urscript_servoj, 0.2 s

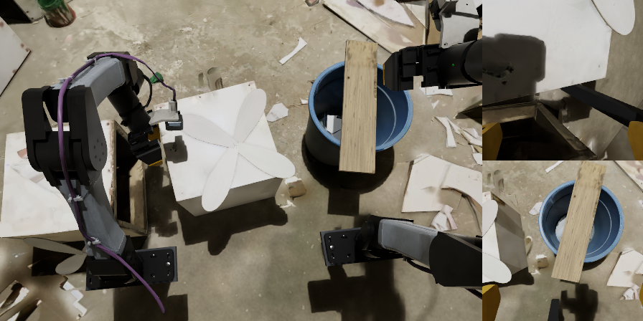R joints -12 77 98 -83 -6 -11, 276 -320 685, 47 1 -88, 2 -100 0, 93. L joints -5 127 87 -80 17 76, 283 210 393, -51 -26 -82, -81 -17 56, 88. Camera -3 15 1169, 29 -2 -96, -10 -100 -1
servoj([-0.2057, 1.3482, 1.7120, -1.4536, -0.0998, -0.1918]) # right
rq_move(0) # right
servoj([-0.0788, 2.2211, 1.5202, -1.4018, 0.3002, 1.3236]) # left
rq_move(13) # left

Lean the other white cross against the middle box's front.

servoj([-0.2195, 2.1835, 1.5773, -1.2496, 0.1975, 1.4550]) # left
rq_move(11) # left
